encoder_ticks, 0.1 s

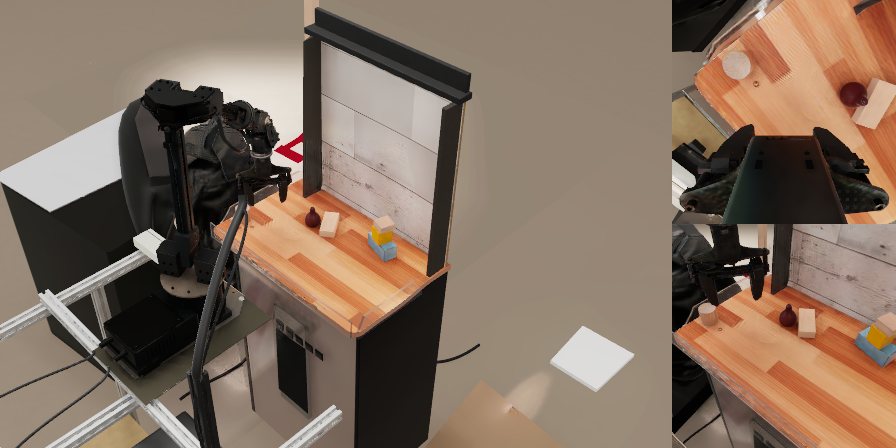R joints 26 2 35 0 52 -29, 244 100 95, 3 -2 -100, 80 -60 3, 51. Camera -494 -809 975, 55 54 -63, 70 -71 0
2339,2076,2443,2045,2639,1720,51

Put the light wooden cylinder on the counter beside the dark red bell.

2385,2107,2429,2055,2621,1652,50
